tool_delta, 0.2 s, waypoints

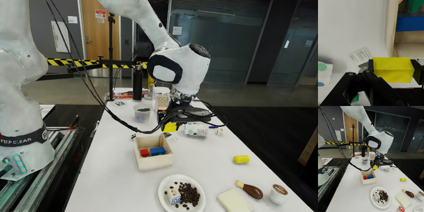R 75 344 559, -12 95 30, -96 -4 -27, 60. Camera 463, 4 40 91, 100 -9 0

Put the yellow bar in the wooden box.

R503536498504501499460
